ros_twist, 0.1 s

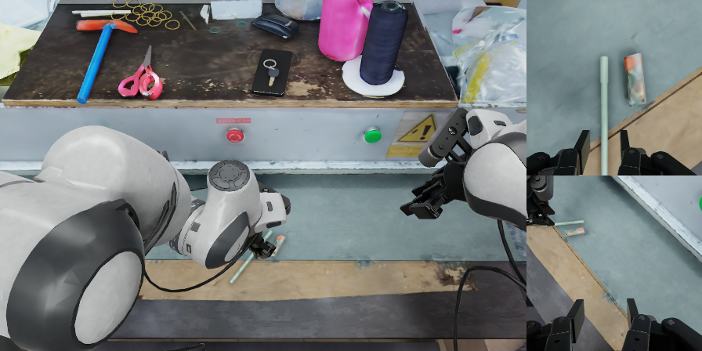R 412 -274 293, 25 35 -90, 78 -63 -3, 44. L 432 37 51, 10 -8 -99, -58 -82 1, 33. Camera -2 7 933, 59 0 -80, 0 -100 0

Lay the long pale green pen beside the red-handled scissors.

right_twist: {linear: {x: 0.019, y: -0.009, z: -0.009}, angular: {x: 0.00, y: 0.00, z: 0.00}}
right_gripper: {position: 0.044}
left_twist: {linear: {x: 0.000, y: 0.000, z: 0.000}, angular: {x: 0.00, y: 0.00, z: 0.00}}
left_gripper: {position: 0.032}
